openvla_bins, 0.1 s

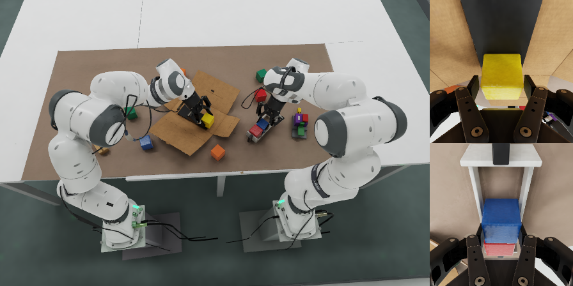R 234 -90 1228, -33 69 65, 73 62 -29, 49. L -37 -115 1234, 52 64 57, 53 -76 37, 66. Camera 1111, 1 -43 -90

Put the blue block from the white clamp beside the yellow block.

128 124 119 128 128 128 27 123 121 118 128 126 127 191
